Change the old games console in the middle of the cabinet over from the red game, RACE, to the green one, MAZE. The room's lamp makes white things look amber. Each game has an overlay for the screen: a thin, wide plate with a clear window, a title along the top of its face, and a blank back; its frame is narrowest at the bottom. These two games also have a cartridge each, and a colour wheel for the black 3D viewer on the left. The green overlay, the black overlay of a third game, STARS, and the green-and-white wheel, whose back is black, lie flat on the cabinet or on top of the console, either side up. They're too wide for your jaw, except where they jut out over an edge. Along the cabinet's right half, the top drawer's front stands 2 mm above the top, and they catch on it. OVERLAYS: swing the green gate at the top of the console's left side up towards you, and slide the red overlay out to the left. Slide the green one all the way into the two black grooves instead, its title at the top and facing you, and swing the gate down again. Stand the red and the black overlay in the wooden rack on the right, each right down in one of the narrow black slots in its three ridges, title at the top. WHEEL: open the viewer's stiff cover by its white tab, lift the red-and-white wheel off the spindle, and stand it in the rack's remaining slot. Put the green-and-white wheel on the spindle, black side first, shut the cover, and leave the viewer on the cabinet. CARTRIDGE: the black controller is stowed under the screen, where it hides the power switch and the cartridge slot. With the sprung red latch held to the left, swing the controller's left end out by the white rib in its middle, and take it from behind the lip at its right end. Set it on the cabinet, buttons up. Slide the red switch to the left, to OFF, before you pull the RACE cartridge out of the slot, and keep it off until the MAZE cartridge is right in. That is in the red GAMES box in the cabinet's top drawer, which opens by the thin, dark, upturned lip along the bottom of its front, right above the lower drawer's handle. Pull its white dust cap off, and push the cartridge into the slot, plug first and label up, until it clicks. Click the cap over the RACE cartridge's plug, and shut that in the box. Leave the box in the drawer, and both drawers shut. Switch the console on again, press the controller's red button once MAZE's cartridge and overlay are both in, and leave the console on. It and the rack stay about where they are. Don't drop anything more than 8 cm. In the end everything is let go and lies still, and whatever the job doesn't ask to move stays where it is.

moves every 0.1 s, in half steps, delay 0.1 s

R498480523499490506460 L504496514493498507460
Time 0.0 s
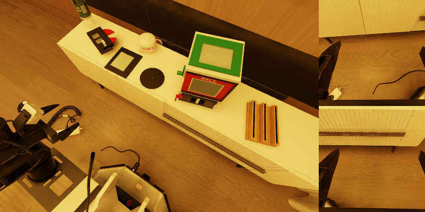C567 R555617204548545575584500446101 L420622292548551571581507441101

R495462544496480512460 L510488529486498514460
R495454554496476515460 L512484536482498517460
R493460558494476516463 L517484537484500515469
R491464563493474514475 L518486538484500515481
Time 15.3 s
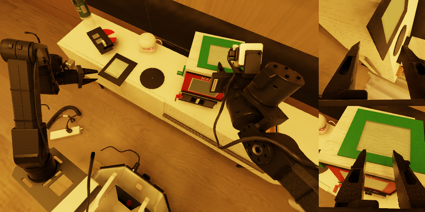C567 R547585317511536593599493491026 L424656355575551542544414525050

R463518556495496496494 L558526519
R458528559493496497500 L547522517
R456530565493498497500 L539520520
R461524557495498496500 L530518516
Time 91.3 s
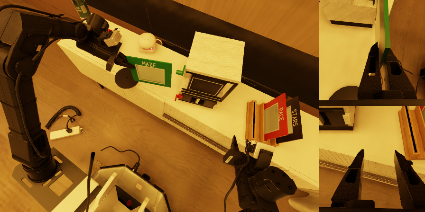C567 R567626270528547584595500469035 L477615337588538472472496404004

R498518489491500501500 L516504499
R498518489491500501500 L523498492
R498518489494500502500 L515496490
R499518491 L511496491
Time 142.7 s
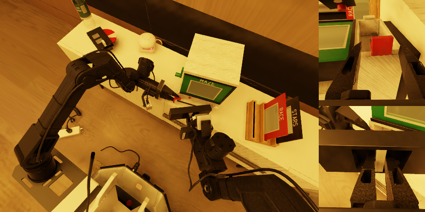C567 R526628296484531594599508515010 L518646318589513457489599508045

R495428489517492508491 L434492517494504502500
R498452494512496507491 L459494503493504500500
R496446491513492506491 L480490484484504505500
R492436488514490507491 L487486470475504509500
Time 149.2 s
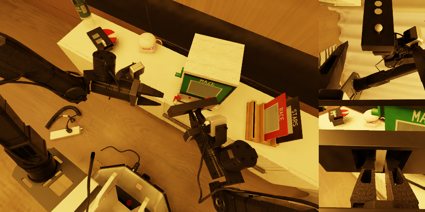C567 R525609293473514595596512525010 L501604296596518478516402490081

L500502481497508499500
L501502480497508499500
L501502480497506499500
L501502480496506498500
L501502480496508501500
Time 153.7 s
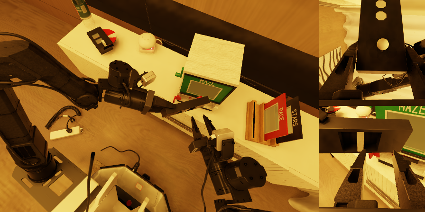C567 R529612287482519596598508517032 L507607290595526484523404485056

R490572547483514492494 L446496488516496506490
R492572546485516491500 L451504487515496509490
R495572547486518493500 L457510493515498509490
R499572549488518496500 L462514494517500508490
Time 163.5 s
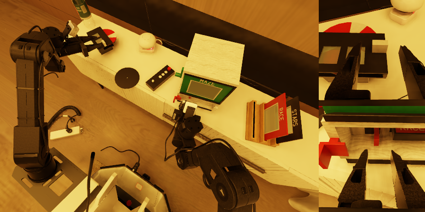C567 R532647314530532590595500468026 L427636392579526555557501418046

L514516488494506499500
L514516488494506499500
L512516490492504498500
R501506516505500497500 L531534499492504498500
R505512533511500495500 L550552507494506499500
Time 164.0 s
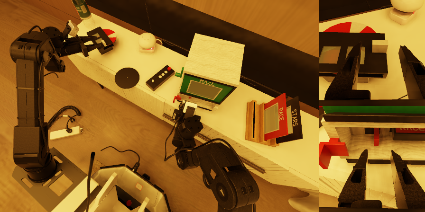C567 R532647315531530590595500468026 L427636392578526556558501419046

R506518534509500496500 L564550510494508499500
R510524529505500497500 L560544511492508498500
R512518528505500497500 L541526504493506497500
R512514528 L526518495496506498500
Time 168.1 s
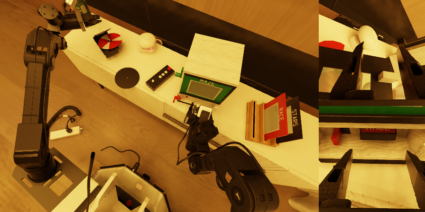C567 R544647309531532590595500468066 L433619407592516535532417453041

L498490501
L498490501
L498490501
L495466518503492498500
L490442535504484495500
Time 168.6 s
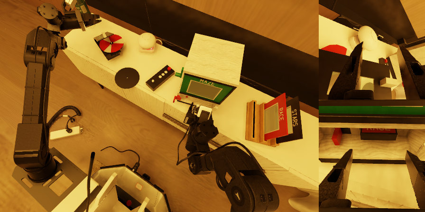C567 R544647309531532590595500468066 L433618409592516536532417454042

L492440532505486497500
L514438522505480497500
L537438519503470493500
L536454507500480493500
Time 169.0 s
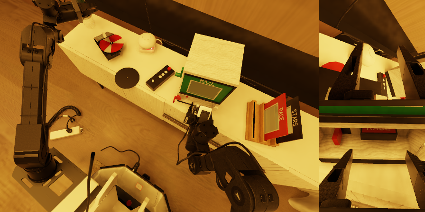C567 R544647309531532590595500468066 L432609415586512549537418457042

L538462496497480495485
L530470502495466496485
L537470487489464495492
L545464477491466494500
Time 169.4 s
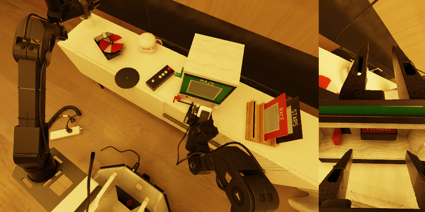C567 R544647309531532590595500468066 L439603416574511566542416466028

L538478470489466495500
L533492466487466494500
L525502462486466493500
L524504460486468493500
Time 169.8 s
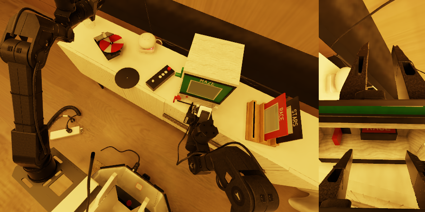C567 R544647309531532590595500468066 L445599412555513582545412483027

L518512459485468491500
L516516458486466490500
L511524459486466490500
L510528460486468490500
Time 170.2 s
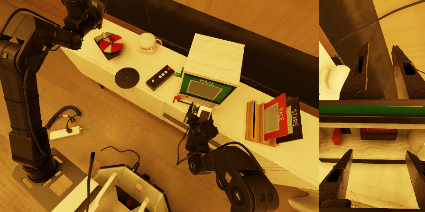C567 R544647309531532590595500468066 L448603404531519593541409505027

L503536465489468491500
L502542467491466489500
L499552469492466491500
L498558472493466493500
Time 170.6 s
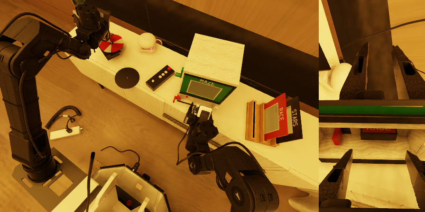C567 R544647309531532590595500468066 L448610398508523597532407519027

L492570477493466497500
L494568480496472501500
L495556484496478501500
L495544489498482501500
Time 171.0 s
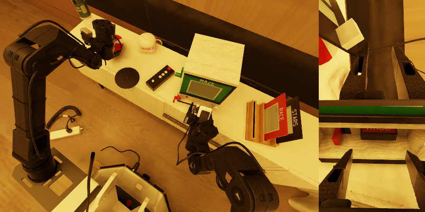C567 R544647309531532590595500468066 L446620395489525596526407527027

L493536493498486501500
L493538493497490502500
L492532496497490502500
L494526494497492502500
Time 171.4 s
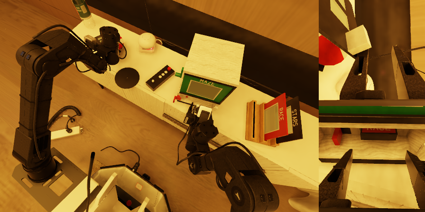C567 R544647309531532590595500468066 L445626393479525595524408530027

L495524496497492502500
L495522496498492501500
L495522496498494501500
L493522497499494503500
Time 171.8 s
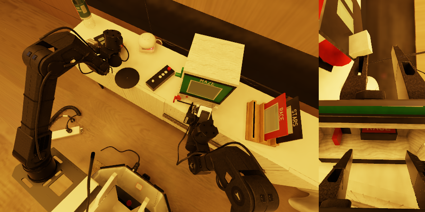C567 R544647309531532590595500468066 L445630392475526593523408531027

L493514497
L496510498
L494506499
L494504499
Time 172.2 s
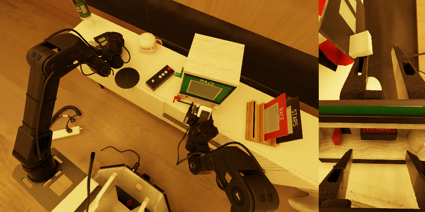C567 R544647309531532590595500468066 L444631392474525593523408531027

L494504499
L494504499
L494504499
L494504499
L494504499
L496504501
R504504521508498497500 L509514496504488495500
R509508542516498495500 L523522495511476488500
R515514548511500495500 L542530494513476484500
R518520541 L549528494515480483500
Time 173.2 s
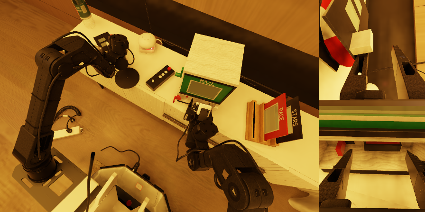C567 R544646314530526592595501469066 L445634391462522590516406529027

R518512538 L547524495518478483500
R519502540 L545524496518476483500
R513500527 L545528496517478482500
R510500515 L544530497517478482500
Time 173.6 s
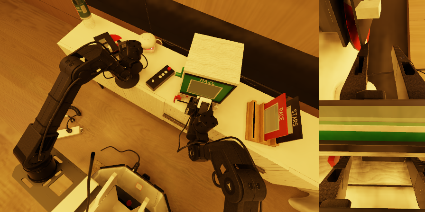C567 R546647322530525592595500469066 L453640390447516583500402519027

R504504502502500499460 L522538512511486488500
R504506499502500499460 L505548526507494493500
R498506501500500500460 L494530521505498497500
R498506501500500500460 L498508511
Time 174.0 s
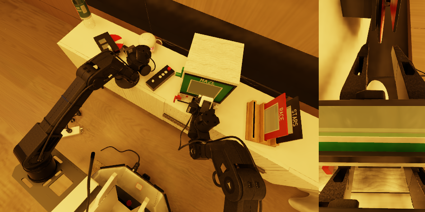C567 R548647322531524592595500468056 L454649392441515579494401514027

R493502490500500500460 L503492505
R487498477 L506486506
R480498458 L506488506
R475502444496498501490 L508488504
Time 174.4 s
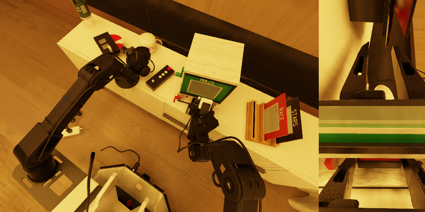C567 R547647319532523592594500467056 L454650392441514579494401514027

R473498434486498504490 L507488503
R473492429478498507490 L505488504
R476486427473496506490 L505490504
R487470430474498508490 L505490504
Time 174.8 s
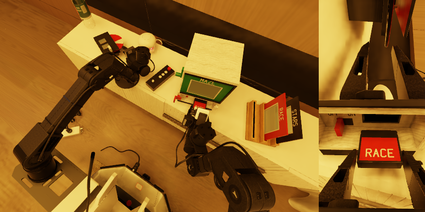C567 R541649304529538588595499469056 L454650392441514579494401513027

R498470453482500505490 L507490503
R517476457490498499490 L507490503
R536486450493498497490 L505490504
R544496440491500497490 L505490504
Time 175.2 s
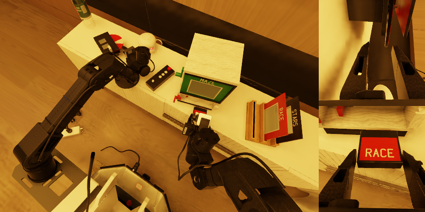C567 R541646294527548583596497471056 L454650392441514579494401513027

R558498450493506497490 L507490503
R567498460496508498490 L507488503
R569500466499510498490 L505490504
R573502488503512501490 L505490504
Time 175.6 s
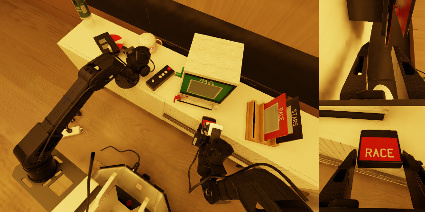C567 R552647285530552580595495468056 L454650392441514579494401513027

R579506508508514502490 L505490504
R578506516508516502490 L505490504
R575506530507510500490 L507490503
R570506540506504501490 L504490502
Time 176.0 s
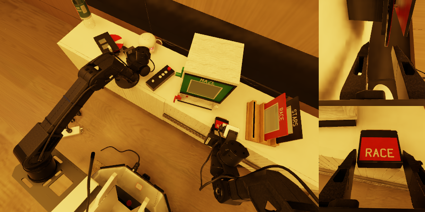C567 R564649287533549580593499462056 L454649392441514580494401513027

R568502541507504500490 L503492501
R550516532503502498490 L503492501
R532532522502498499490 L503494501
R517546511 L503494501
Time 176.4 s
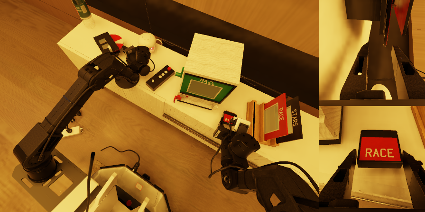C567 R573651294533547582593501463056 L454649392441514580493401513027

R511550502 L503494501
R506532501 L503494501
R506514501 L503494501
R504506499499500498515 L503494501
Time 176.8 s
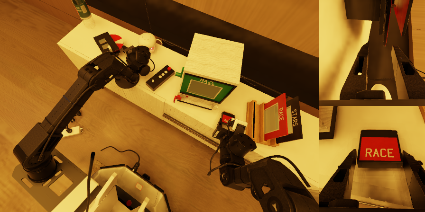C567 R573656294533546582593501463056 L454649392441514580493401513027

R504506499499500498515 L503494501
R504506499499502498513 L503496501
R504504499
R503502501
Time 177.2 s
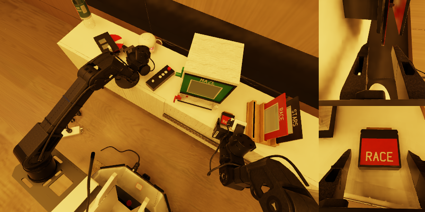C567 R573657294533547582593500463070 L454648392442514580493401512027

R506502501
R506502501
R497480488
R490462478
R491454475
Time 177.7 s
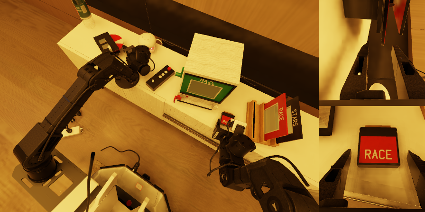C567 R573655292534548581592500462070 L454648392442514580493401512027

R492462488
R495470489
R494474487
R494476487
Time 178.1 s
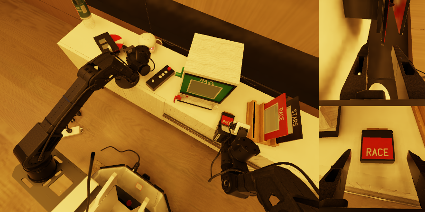C567 R572650289534547581592500462070 L455648392442514580493401512027

R496478491
R496482491
R496484491
R496490493
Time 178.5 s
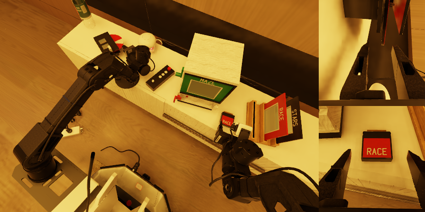C567 R571646287534547582592500462070 L455648392442514580493401512027

R497488495
R497488492
R498490494
R499494498
